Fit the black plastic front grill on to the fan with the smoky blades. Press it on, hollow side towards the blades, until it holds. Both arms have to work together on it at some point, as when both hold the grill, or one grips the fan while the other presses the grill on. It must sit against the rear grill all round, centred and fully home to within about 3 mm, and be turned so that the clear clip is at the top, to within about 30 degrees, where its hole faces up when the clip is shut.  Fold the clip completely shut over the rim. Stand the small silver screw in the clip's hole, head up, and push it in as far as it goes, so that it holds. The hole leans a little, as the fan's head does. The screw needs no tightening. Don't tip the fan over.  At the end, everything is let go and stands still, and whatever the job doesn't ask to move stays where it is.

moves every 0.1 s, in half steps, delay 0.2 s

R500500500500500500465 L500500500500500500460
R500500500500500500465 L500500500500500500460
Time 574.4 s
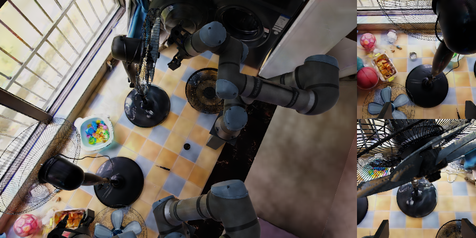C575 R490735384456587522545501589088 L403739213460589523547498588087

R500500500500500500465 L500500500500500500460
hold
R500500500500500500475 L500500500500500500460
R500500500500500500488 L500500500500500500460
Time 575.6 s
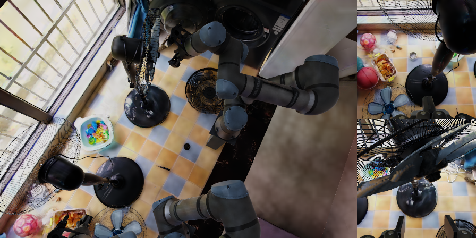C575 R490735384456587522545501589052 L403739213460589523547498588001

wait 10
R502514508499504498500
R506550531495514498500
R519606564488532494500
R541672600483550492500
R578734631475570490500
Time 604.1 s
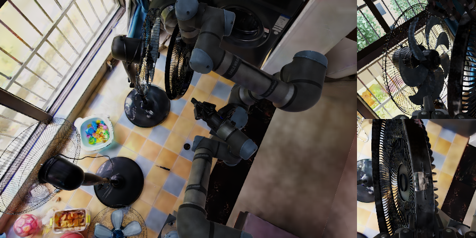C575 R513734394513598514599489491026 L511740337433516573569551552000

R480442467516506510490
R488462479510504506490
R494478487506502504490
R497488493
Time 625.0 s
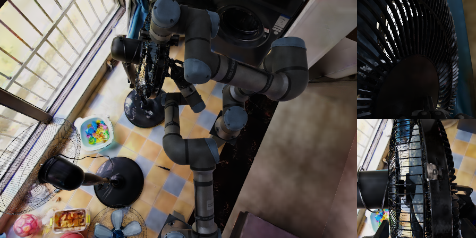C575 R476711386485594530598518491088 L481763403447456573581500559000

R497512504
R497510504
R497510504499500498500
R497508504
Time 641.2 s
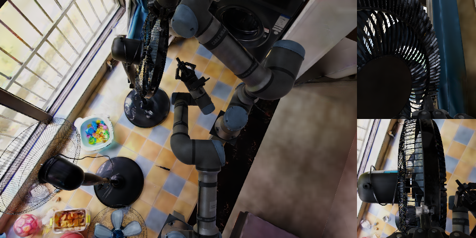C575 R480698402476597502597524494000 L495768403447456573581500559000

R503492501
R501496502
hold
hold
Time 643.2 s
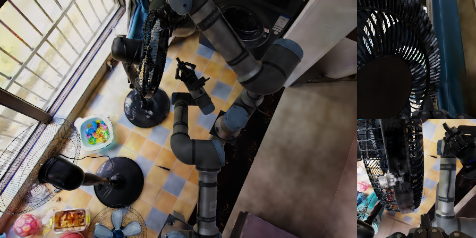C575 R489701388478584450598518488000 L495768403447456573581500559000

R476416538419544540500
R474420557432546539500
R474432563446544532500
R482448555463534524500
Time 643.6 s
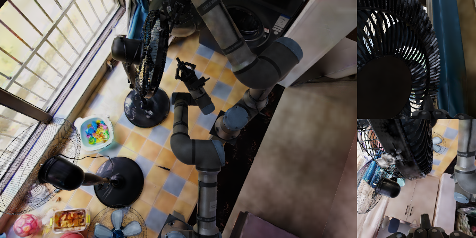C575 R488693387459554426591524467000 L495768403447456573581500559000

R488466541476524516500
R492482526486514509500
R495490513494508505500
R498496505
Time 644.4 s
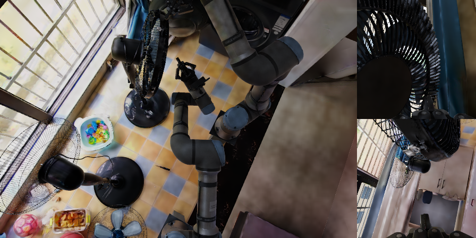C575 R485685395441533427580526447000 L495768403447456573581500559000

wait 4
L499504503497502499500
L497518508491502500500
L492538515483504497500
L482564522471504496500
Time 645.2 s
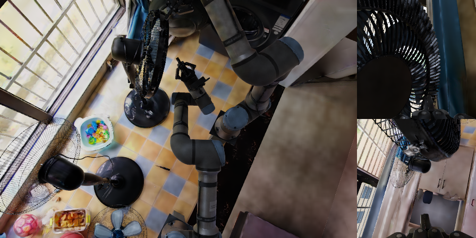C575 R485685395440533427580526446000 L495768403447456573581500559000

L474596525460506490500
L466630522448506487500
L459666515436508482500
L454700495427506477500
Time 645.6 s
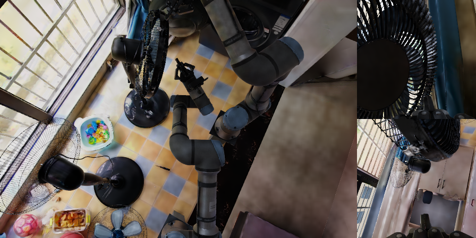C575 R485685395440533427580526446000 L493775405448465578582504557000

L448734469418506472500
L447762434411502467500
L459710436430500473500
L459724400426496471500
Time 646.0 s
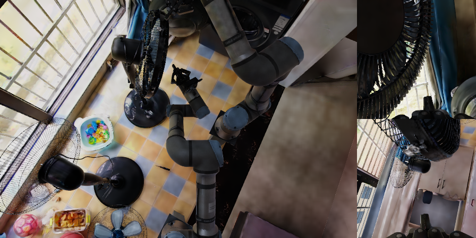C575 R485685395440533427580526447000 L488797406448494585584513552000

L460738360420494467500
L469690378437494474500
L469712331427490468500
L479654366447492476500
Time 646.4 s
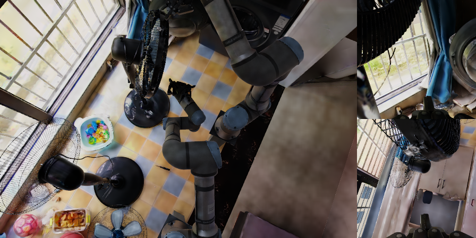C575 R485685395441533427580526446000 L483825395449527582586518548000

L481678314436486473500
L486694259427482468500
L489658295439484474500
L495668241430480469500
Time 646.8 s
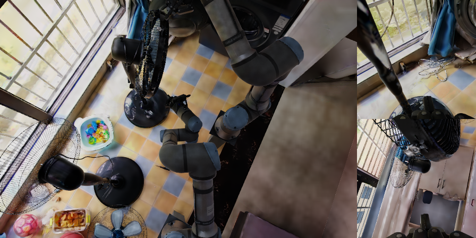C575 R485685395440533427580526446000 L480847377451553569586521546000

L499618301450484477500
L507624251442480475500
L507590309456484481500
L515596254445478477500
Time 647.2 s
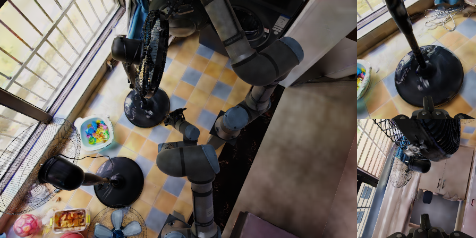C575 R485685395440533427580526446000 L479867350454575548586523546000

L523594211438474476500
L519572259449478480500
L527564229444476480500
L521542300460482486500
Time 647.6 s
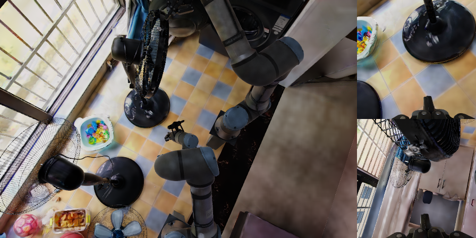C575 R485685395440533427580526446000 L480879322458587527584526548000

L527536277456480486500
L532526268456480486500
L534520263456478486500
L533512283459480488500
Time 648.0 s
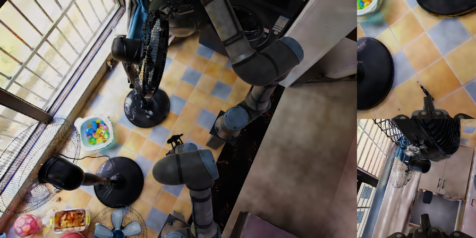C575 R485685395440533427580526446000 L483885294463593505582530549000

L526504331469484490500
L520500387480490494500
L510500433488494497500
L505500464493496499500
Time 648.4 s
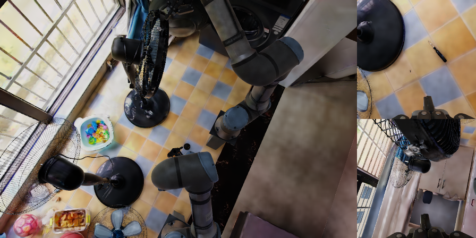C575 R485685395440533427580526446000 L487887269468594487579534550000

L502500481
L502500490
L500498496
hold
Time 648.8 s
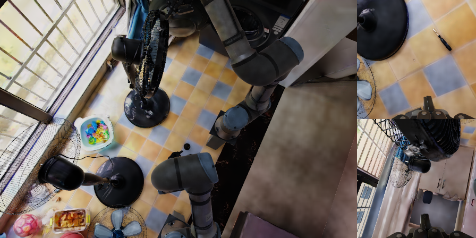C575 R485685395440533427580526446000 L488887263470594483579535551000

hold
hold
hold
hold
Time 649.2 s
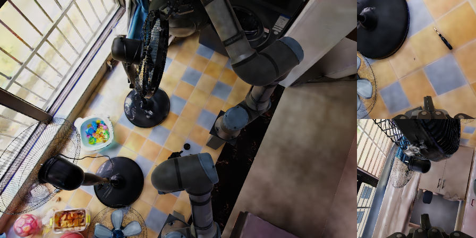C575 R485685395440533427580526446000 L488887262470594482579535551000

L498502501
L497506504502494499500
L492514506504486500500
L485524509507476501500
L478534515510466502500
L470544516513456500500
L465552519516446501500
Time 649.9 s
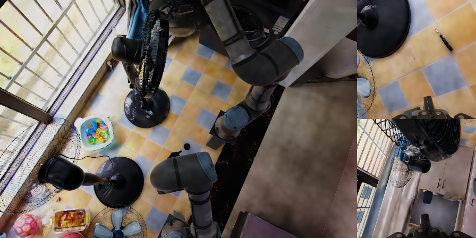C575 R485685395440533427580526446000 L487888263470594482576535555000

L457562520519436502500
L450572521520426504500
L445580519521416503500
L440590517522408505500
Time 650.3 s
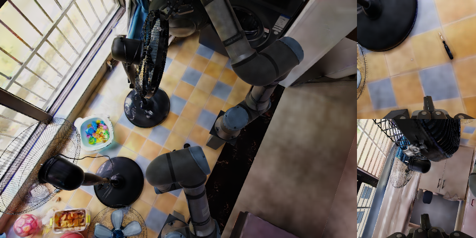C575 R485685395440533427580526446000 L483894265473595482562531572000

L433596514522402505500
L430604511524396504500
L427610506525390506500
L425616500525386506500
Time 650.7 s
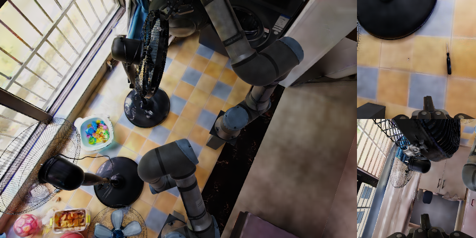C575 R485685395440533427580526446000 L476904267478596482531525592000

L426620493523382507500
L425624487523378507500
L428628479523376507500
L429628472522374505500
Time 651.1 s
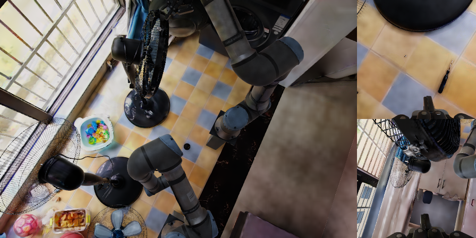C575 R485685395440533427580526446000 L467917268484597483485515598000

L433630465520374506500
L439628460520374506500
L444628456520374504500
L451624452518376505500
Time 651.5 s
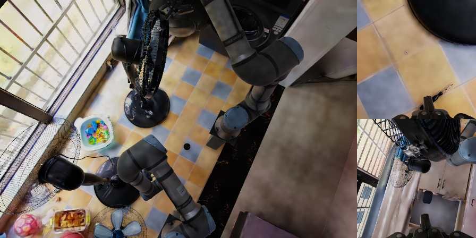C575 R485685395440533427580526446000 L458932265490598485438506578000

L458622449517378503500
L465618446517382503500
L472612445514386502500
L479606446514390502500
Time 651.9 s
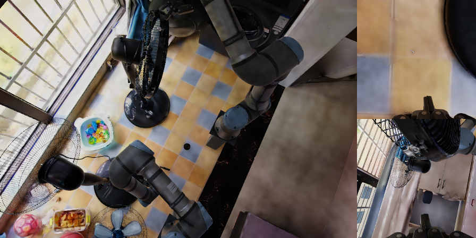C575 R485685395440533427580526446000 L451947259495599489407499537000

L486598447512396501500
L491590449512402501500
L495582452512410501500
L499574456511418499500
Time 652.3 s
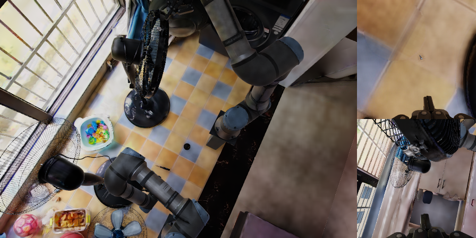C575 R485685395440533427580526446000 L448960253498600493400498492000

L501566460509428500500
L503556465508436498500
L504546471506446499500
L505536478504458500500
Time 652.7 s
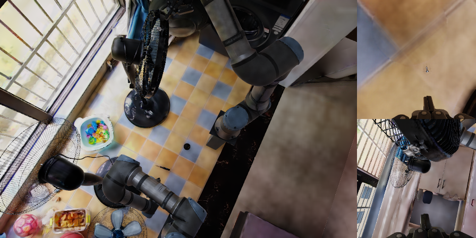C575 R485685395440533427580526446000 L448969247499600497409498458000

L506526484504470500500
L504518489502482499500
L504512494502490499500
L501506497
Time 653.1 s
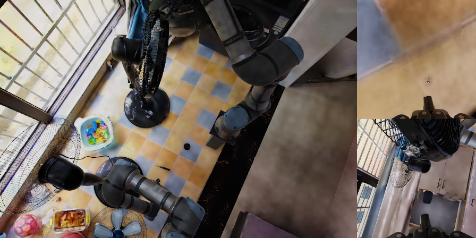C575 R485685395440533427580526446000 L448974244500600499419500442000

L502504499
hold
hold
hold
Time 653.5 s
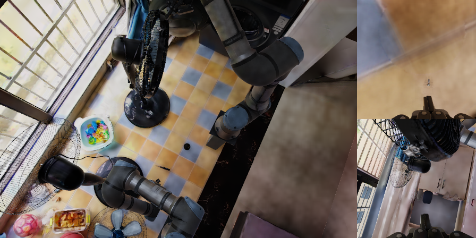C575 R485685395440533427580526446000 L448975244500600500421500439000

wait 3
L500504500500500500514
L499510498500502500514
L499514498500504500514
L498516496500504500514
L498516496
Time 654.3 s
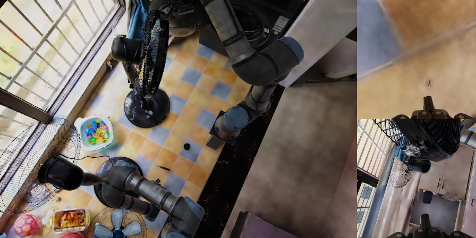C575 R485685395440533427580526446000 L448975244500600500421500439005

L498514496500504500500
L498514496
L499512498
L499512498500504500500
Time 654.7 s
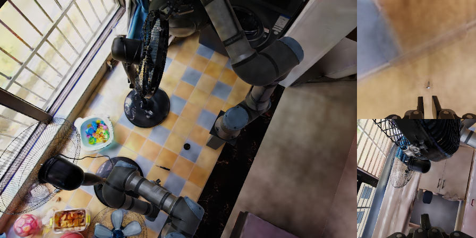C575 R485685395440533427580526446000 L448977243500600500420500440014

L499510498
L499510498
L499508498
L499508498498504501500
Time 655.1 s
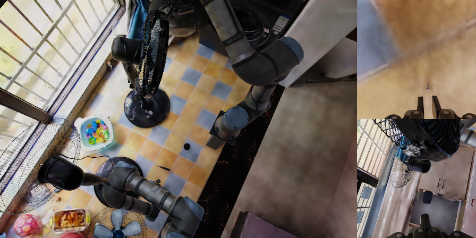C575 R485685395440533427580526446000 L448978243500600500419500441014

L499508498
L499508498
L501508497
L501508497
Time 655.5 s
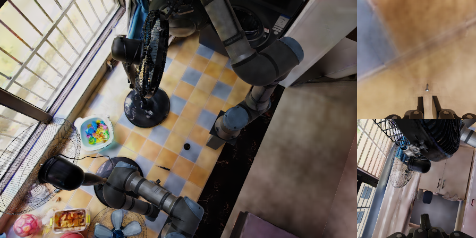C575 R485685395440533427580526446000 L448979243500600500419500442014

L501508497500504500500
L501508497
L499508498
L499506498
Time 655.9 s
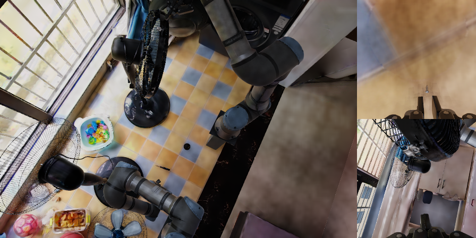C575 R485685395440533427580526446000 L448980243500600500418500443014

hold
hold
hold
hold
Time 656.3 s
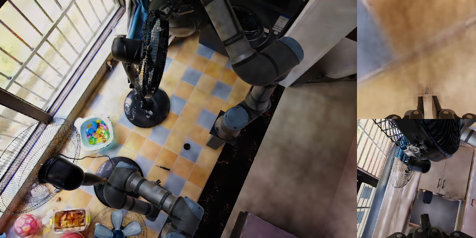C575 R485685395440533427580526446000 L448981242499600500417500444014

hold
L500502500
hold
L500506500
L502506499
L502508499
L501508497
L499508498
L499506498
L500506500
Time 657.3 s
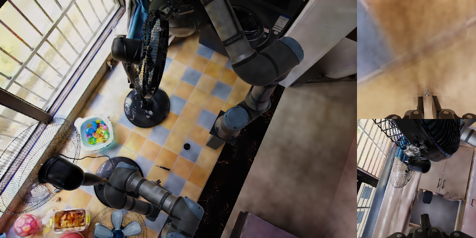C575 R485685395440533427580526446000 L448982242500600500417500444014

L500504500
L500504500
L500504500
L500506500
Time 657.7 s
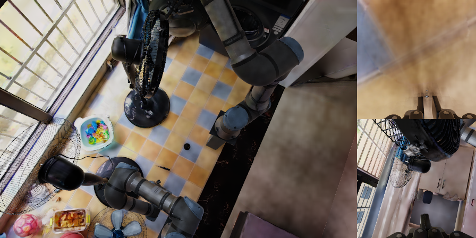C575 R485685395440533427580526446000 L448983242500600500417500444014

L500506500
L500504500
hold
hold
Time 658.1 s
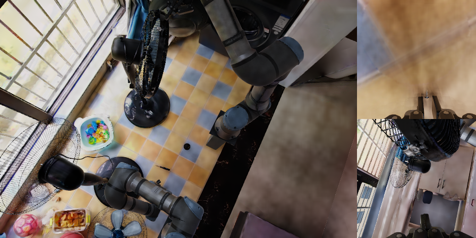C575 R485685395440533427580526446000 L448984242500600500417500444014

hold
L502500499
L503496501
L503496501
L503496501
L503498501
L503500501
L500502500
L500504500
L498504501
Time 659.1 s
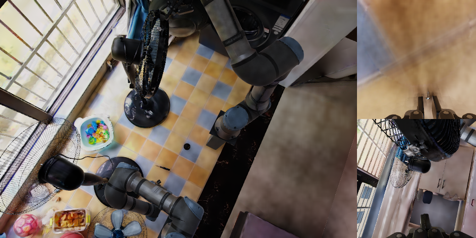C575 R485685395440533427580526446000 L448984242500600500417500444014

L500504500
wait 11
L500504500499500498486
L500504500499500498486
L500504500499500498486
hold
L499496498
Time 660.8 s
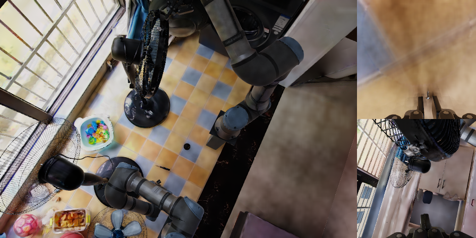C575 R485685395440533427580526446000 L448984242500600500417500444009

hold
hold
hold
hold
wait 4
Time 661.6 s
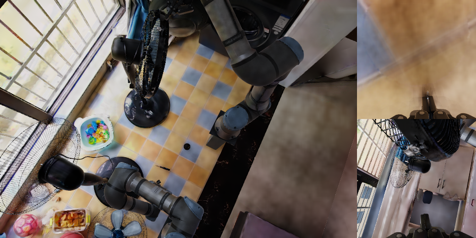C575 R485685395440533427580526446000 L448983242500600500417500444004

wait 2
L500490500
L500478500
L500466500
L498458501
L498452501
L498462501
L500474500
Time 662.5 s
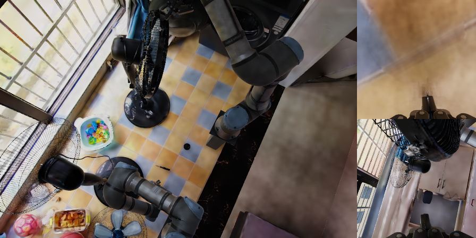C575 R485685395440533427580526446000 L448980242500600500417500444004

L500484500
L500492500
L500496500
hold
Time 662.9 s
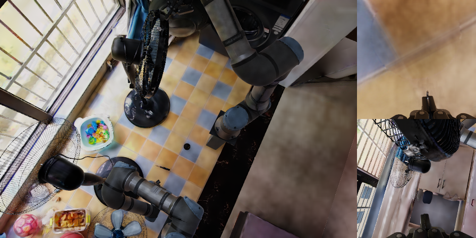C575 R485685395440533427580526446000 L448976242500600500417500444004

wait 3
L499496503499502503496
L499486507494510507496
L498470514489520514496
L497450526482532524496
L497426541479544534496
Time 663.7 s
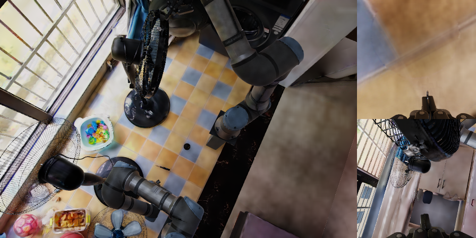C575 R485685395440533427580526446000 L448975242499600499417499445004

L500400560477554544496
L505374577476560553496
L516352594478566561496
L531334607482566566496
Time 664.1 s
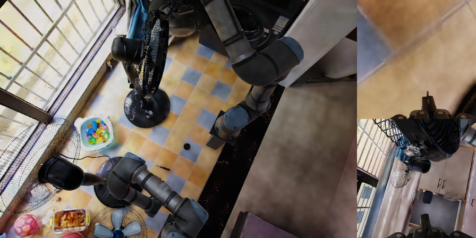C575 R485685395440533427580526446000 L447967246486599492410484460004

L547320615488566568496
L564316616493564565496
L574318609498558561496
L579332598503552554496
